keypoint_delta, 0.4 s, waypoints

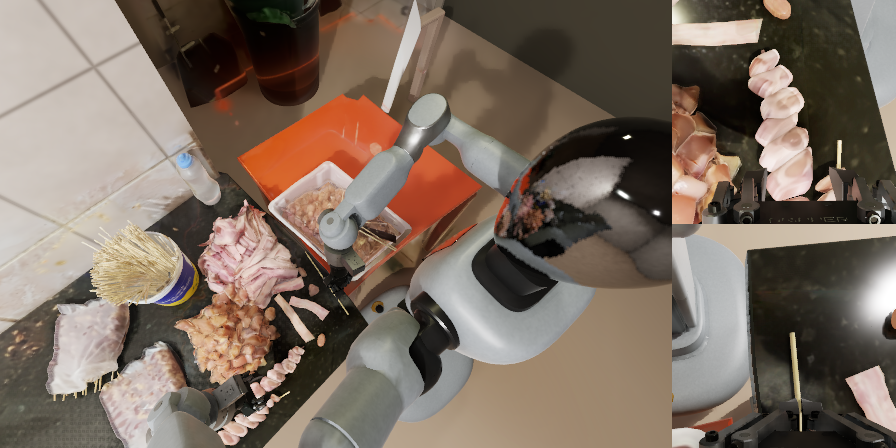R 7 992 186, -1 91 -41, -84 -23 -49, 3. L -186 940 -53, 32 94 15, 57 -6 -82, 49. Camera 1003, 0 92 40, 100 0 0

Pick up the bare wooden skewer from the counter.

R517441506467509525484508520 L500500500502499496497500504
